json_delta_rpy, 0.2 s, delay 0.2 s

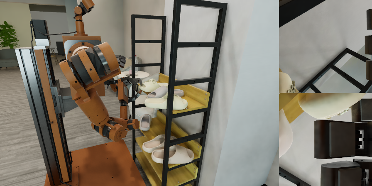R 379 80 875, 92 -40 0, 7 18 -98, 0, tips -143 -59 121, -138 -96 121, -68 -77 90, -48 -102 76. L 282 225 962, 85 -49 -16, 25 11 96, 76, tips -135 52 134, -168 138 127, -145 167 126, -117 190 115. Camera -31 -916 1230, 35 87 -34, 93 -37 0

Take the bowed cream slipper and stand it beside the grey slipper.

{"right": {"position": {"x": -0.1, "y": 0.0, "z": -2.3}}, "left": {"grip": 0.62}}
